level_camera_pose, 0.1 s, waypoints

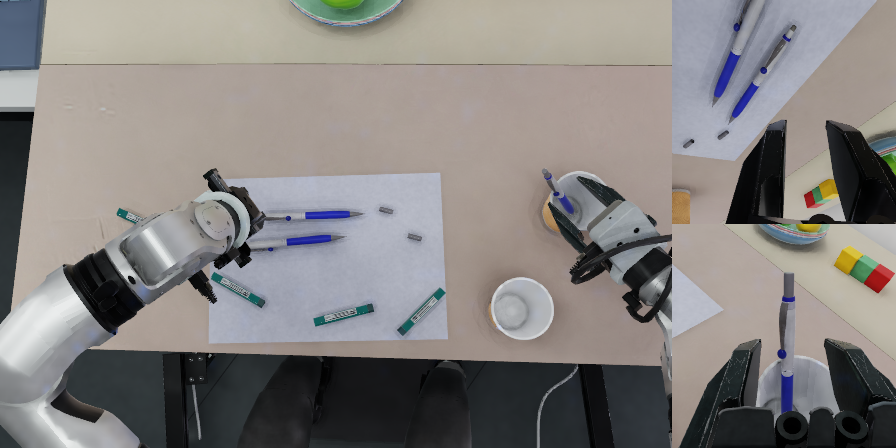R 221 746 162, -53 38 76, 73 -25 64, 38. L -134 754 157, 16 92 36, -58 -21 79, 23. Camera 864, -5 98 18, 100 5 0
R555687290447538576573475564038 L467688289516592536442479579023

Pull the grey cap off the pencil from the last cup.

R553690293447540575572475564038 L467688289524590536433489574024
